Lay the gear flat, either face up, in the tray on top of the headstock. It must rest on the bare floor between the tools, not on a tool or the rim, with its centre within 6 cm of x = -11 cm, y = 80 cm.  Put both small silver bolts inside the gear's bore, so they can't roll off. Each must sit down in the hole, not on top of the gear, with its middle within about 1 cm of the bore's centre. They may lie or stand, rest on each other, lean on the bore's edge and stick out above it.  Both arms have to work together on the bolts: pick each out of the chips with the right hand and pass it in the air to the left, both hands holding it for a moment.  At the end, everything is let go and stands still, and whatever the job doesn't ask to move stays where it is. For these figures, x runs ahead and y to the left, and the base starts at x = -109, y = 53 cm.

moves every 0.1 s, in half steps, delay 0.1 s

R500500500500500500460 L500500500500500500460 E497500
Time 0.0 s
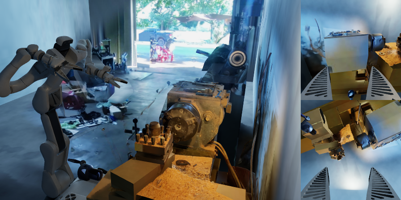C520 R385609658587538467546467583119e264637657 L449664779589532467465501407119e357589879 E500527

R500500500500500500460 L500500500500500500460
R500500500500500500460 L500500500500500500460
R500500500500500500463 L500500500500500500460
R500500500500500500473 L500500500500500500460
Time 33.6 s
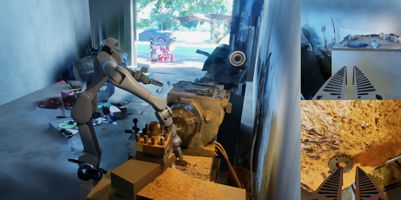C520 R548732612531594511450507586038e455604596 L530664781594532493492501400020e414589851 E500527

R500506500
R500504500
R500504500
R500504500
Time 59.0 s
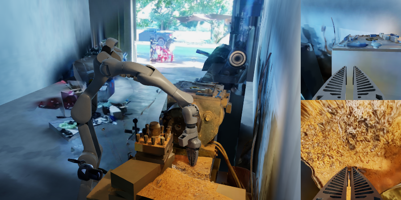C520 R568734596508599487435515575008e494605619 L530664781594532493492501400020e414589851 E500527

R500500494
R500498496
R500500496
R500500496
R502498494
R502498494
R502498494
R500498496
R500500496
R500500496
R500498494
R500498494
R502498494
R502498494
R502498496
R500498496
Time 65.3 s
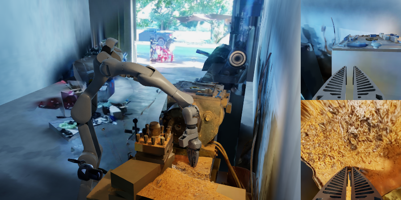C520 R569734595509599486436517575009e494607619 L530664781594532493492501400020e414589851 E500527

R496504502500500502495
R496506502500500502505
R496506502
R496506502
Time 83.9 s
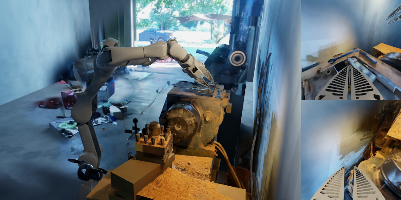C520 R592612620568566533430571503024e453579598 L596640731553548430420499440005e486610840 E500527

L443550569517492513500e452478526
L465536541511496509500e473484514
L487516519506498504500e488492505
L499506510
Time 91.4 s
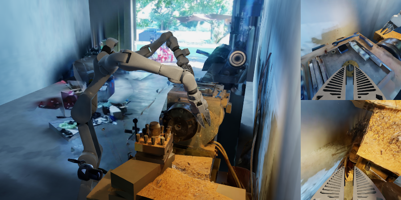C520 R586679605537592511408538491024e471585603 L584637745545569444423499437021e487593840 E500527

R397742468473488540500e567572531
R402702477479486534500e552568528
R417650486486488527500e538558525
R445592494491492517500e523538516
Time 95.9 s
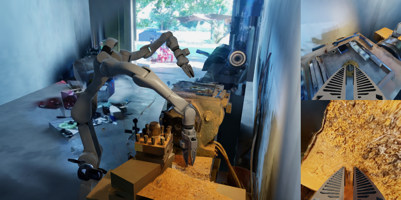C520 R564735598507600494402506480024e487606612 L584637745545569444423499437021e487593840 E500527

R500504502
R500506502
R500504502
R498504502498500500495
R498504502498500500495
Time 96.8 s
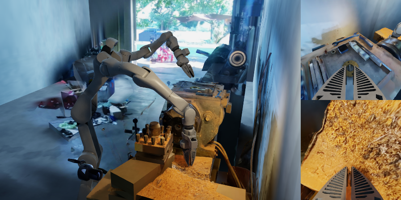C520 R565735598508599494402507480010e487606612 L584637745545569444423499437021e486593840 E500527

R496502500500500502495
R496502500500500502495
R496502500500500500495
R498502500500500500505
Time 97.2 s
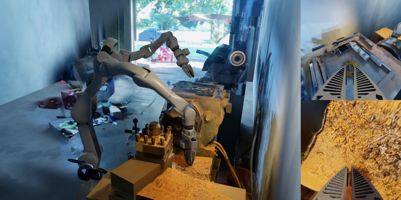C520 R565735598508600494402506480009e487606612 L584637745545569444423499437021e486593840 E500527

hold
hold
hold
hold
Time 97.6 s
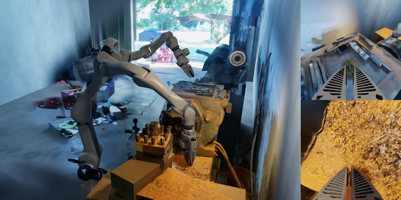C520 R564735598508599494402507480009e486605612 L584637745545569444423499437021e486593840 E500527

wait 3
R498478500
R498454498
R513412491502502494500
R523386486503504486500
R533372485507506481500
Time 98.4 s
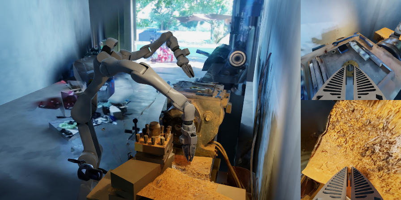C520 R564725598510599496402508481009e483599609 L584637745545569444423499437021e487593840 E500527

R537370487508506477500e437452465
R535372491508506477500e433462467
R534374497508506477500
R535374507508506477500
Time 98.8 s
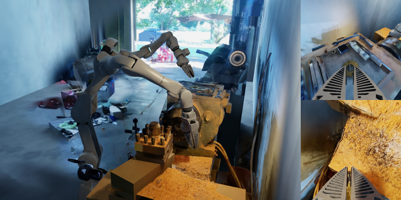C520 R570701597523597501404523485009e471589603 L584637745545569444423499437021e487593840 E500527

R533374514508506477500
R532376526508506477500
R531378534508506477500
R529382544508506479500
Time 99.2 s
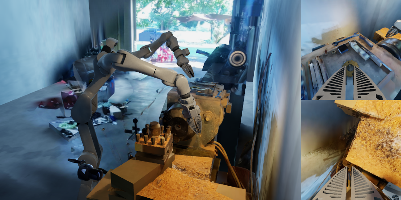C520 R576678601538592506408538491009e461583599 L585637745545569444423499437021e487593840 E500527

R528384550506506479500
R526388554508506479500
R526386556508506479500
R526386554508506479500
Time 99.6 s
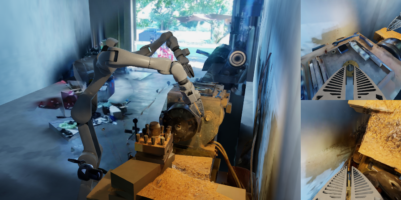C520 R581657611550586508414551497009e454579598 L585637745545569444423499437021e487593840 E500527

R528384556508506479500e482494497
R528386554508506479500e486494499
R522396554509506481500
R524390554508504479500
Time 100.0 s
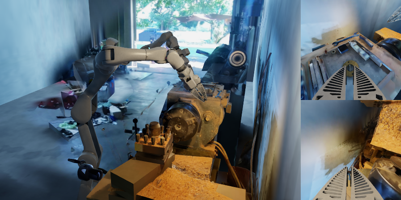C520 R586635623562578511422562504009e451577598 L585637745545569444423499437021e487593840 E500527

R524390554508504479500
R522390554508506479500
R522392552509506481500
R512436529503504490500
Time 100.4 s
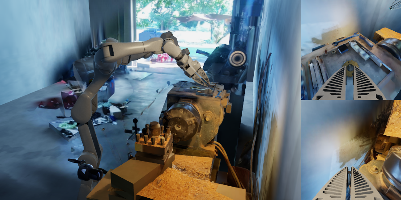C520 R591613634573567514432572511009e450573599 L585637745545569444423499437021e487593840 E500527

R505482508
hold
hold
L504498494e504500498
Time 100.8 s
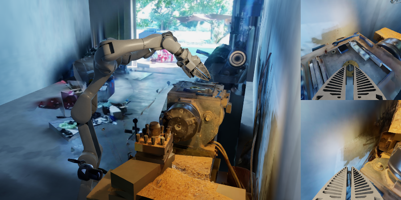C520 R592608636575565513434574512009e451571600 L585637745545569444423499437021e487593840 E500527

L516486475494502498500e513500493
L530472450486504497500e523502486
L548458426479506494500e532502477
L559446405475510490500e542500469
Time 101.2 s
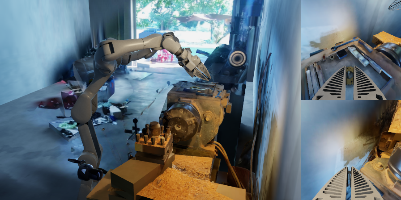C520 R592608637575565513434574512009e451571600 L589633738545565439422496438021e490593837 E500527

L566432391473512486500e549498460
L567424381473514484500e554494452
L564420371475518482500e558490441
L558418367476520478500e559488433
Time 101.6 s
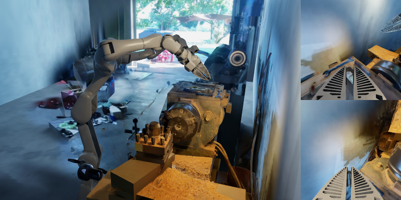C520 R592608637575565513434574512009e451571600 L602621716544548424416493446021e500593829 E500527

L548422364480522473500e555486428
L534432365486524471500e552482420
L518440364490528469500e546478414
L500450368495530466500e539476413
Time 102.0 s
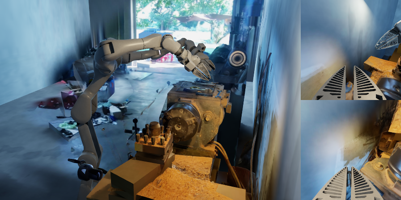C520 R592608637575565513434574512009e451571600 L612608689538531413408504461021e510590814 E500527

L482464375501530464500e531474413
L465478382505532463500e525474414
L456490397509532463500e518476416
L451502409513530465500e512478423
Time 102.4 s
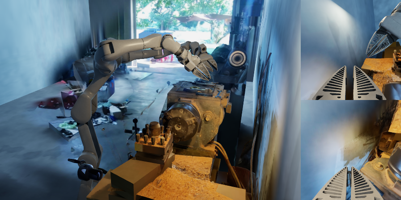C520 R592608637575565513434574512009e451571600 L608603665525525407406528482021e516585797 E500527

L450512424516528469500e507480429
L451518440514526473500e503482436
L458518455512522477500e500486448
L469512468511516483500e499490462
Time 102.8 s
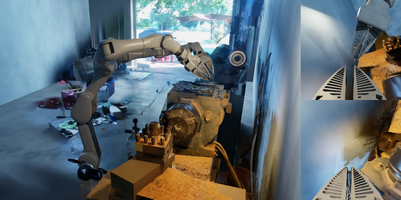C520 R592608637575565513434574512009e451571600 L598607651513531406412548504021e518581785 E500527

L483508481507510489500e500494476
L493506492e501498488
hold
hold
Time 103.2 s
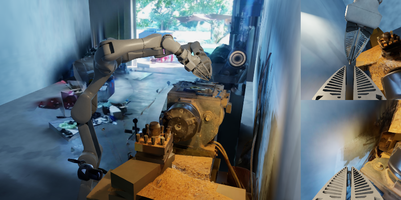C520 R592608637575565513434574512009e451571600 L595608648509535407416554512021e518580780 E500527

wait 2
L500500494
L499500490
L499500490
L499500492
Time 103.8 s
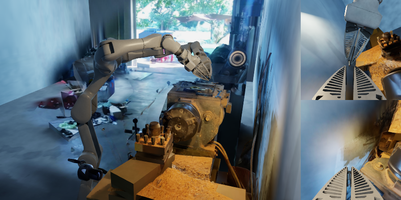C520 R592608637575565513434574512009e451571600 L595608647509535407416554512021e517580779 E500527

L499500492498498502500
L499500492
L499500492
L499500492
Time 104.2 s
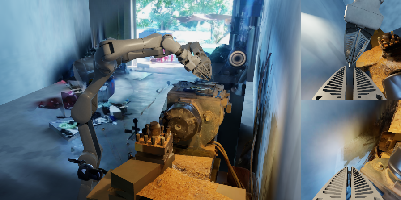C520 R592608637575565513434574512009e451571600 L594608645509534407416554511021e517580779 E500527

L499500492
L499500492
L501500492
L501500492
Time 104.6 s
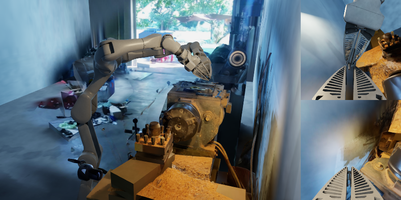C520 R592608637575565513434574512009e451571600 L594608643509534407416554511021e517580778 E500527

L501500492
L502500494
L502500496500500502495
L502500498500500502495
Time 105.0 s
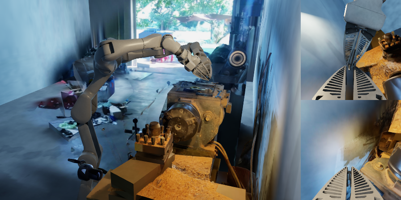C520 R592608637575565513434574512009e451571600 L594608642509534407416553511020e517580776 E500527

L500498498500500500491
L498496500500500500493
L500498500500500500495
L502500502500500500495
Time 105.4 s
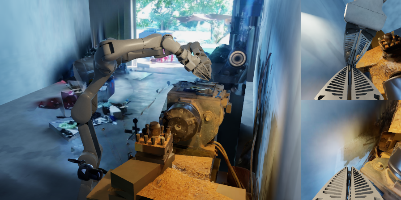C520 R592608637575565513434574512009e451571600 L594608642509535407416553511006e517580776 E500527

L500500502500500502495
hold
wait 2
L502500500500500500505
hold
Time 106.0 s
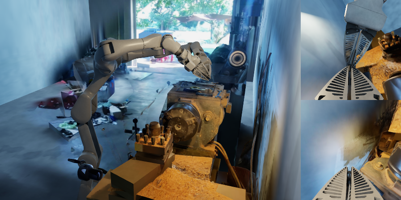C520 R592608637575565513434574512009e451571600 L594608642509535407416553512004e517579776 E500527

hold
hold
hold
R500500498500500500514
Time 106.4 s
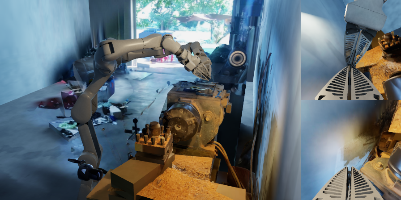C520 R592608637575565513434574512009e451571600 L594608642509535407416553512004e517579775 E500527

R500500498500500500512
R500502498500500500507
hold
hold
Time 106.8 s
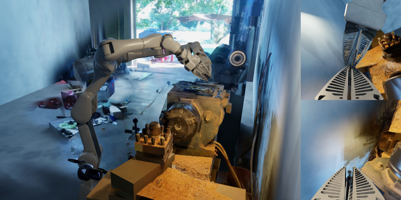C520 R592608637575565513434574513020e450571600 L594608642509535407416553511004e517579775 E500527

hold
R481468485500500500505
R462430473500500500505
R475440482
R494476494
hold
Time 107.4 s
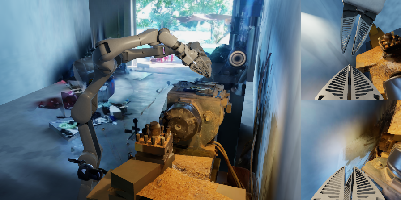C520 R587599633576564513434574513023e447570599 L594608642509535407416553511004e517579776 E500527

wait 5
L508512519504498502500e501496514
L524540574516492505500e497482538
L546574653533484512500e490464573
L554586729540476519500e478450600
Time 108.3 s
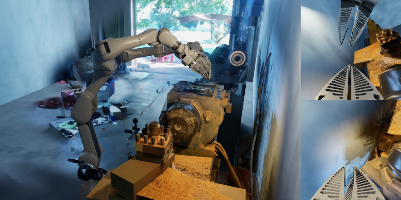C520 R587599633575564513434574513023e447570599 L596615652511543411414550514004e516577781 E500527

L542594784540468529500e461444621
L512586810535462537500e446448633
L473574795525460544500e436460629
L441560749514464545500e435474615
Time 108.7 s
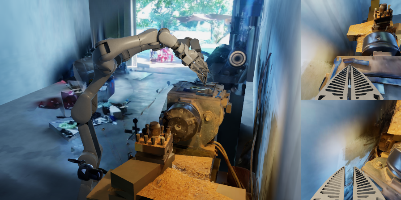C520 R587599633575564513434574513023e447570599 L598641716513572432402520502004e508568805 E500527

L432540680505472538500e441486591
L450518604500482522500e460494557
L479502540497492508500e482498525
L496496506
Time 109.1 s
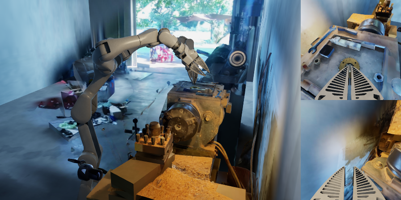C520 R587599634575565513434574513023e447570599 L588648741509576435401502489004e499565818 E500527

hold
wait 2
L500500496
L502502494
L501504492
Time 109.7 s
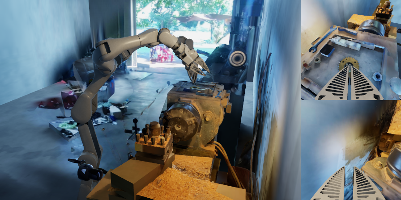C520 R587599634575565513434574513023e447570599 L588648742509575435401502488004e499565819 E500527

L499506490
L499506490
L499506490
L501506490e509496485
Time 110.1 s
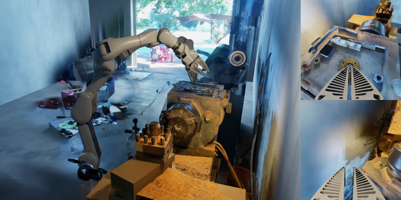C520 R587599634575565513434574513023e447570599 L588649740510575435401502488004e499565819 E500527

L501506490e509494483
L503502492
L504502494500502500500
L502506494
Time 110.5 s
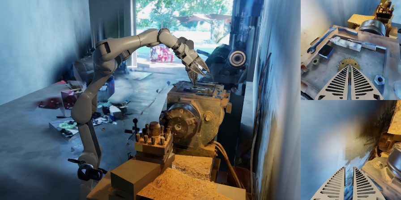C520 R587599634575565513434574513023e447570599 L589650739509575435401502488004e500565817 E500527

L500510494
L500510494
L500508494
L500508494
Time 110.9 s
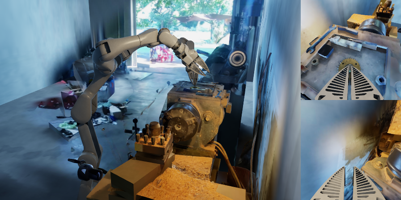C520 R587599634575565513434574513023e447570599 L589651739509575435401501488004e501565816 E500527

L499508492
L498508494
L498508496
L500508496
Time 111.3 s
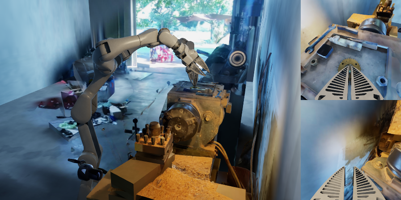C520 R587599634575565513434574513023e447570599 L589652738509575435401501488004e501566816 E500527

L500506498
L500504498
hold
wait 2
L500502500500500500514
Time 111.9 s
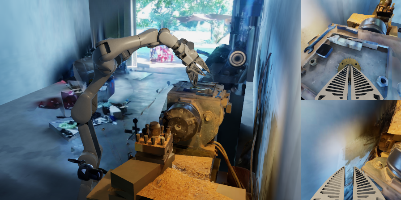C520 R587599634575565513434574513023e447570599 L589653738509575435401501489004e501566816 E500527

L500502500500500500506
hold
hold
hold
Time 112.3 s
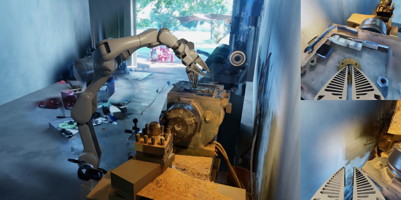C520 R587599634575565513434574513023e447570599 L589653738509575435401501489010e501565816 E500527

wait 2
L499466510506500502500
L497434520512500501500
L502406532520500501512
L503398540524500500512
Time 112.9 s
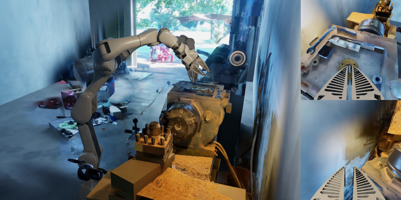C520 R587599634575565513434574513023e447570599 L588645740507579439401500489012e500561814 E500527

L506434524516498499507
L505474508
L502498504
hold
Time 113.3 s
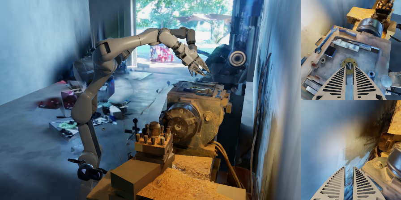C520 R587599634575565513434574513023e447570599 L588635744507583445401501489021e498555808 E500527

hold
L500500504
L500500504
hold
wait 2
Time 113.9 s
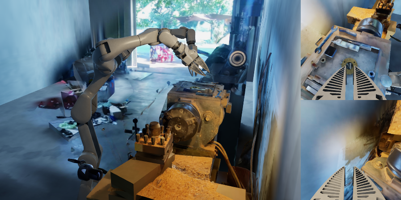C520 R587599634575565513434574513023e447570599 L588635744507584446401501489021e498555808 E500527

hold
hold
hold
hold
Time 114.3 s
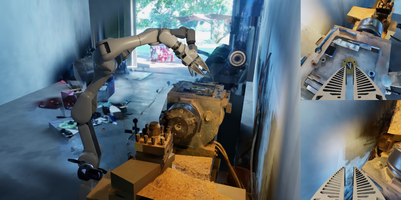C520 R587599634575565513434574513023e447570599 L588635745507584446401501488021e498554808 E500527

hold
hold
hold
hold
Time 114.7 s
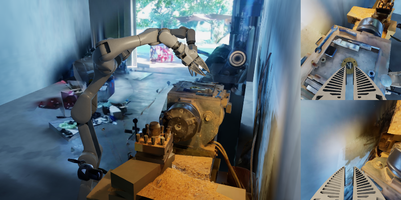C520 R587599634575565513434574513023e447570599 L588635745507584446401501489021e498554808 E500527

hold
hold
hold
hold
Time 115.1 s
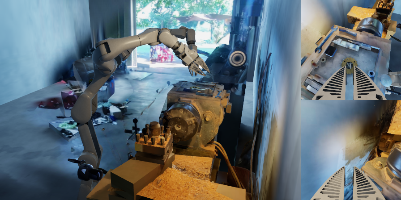C520 R587599634575565513434574513023e447570599 L588635745507584446401501489021e498554808 E500527

done
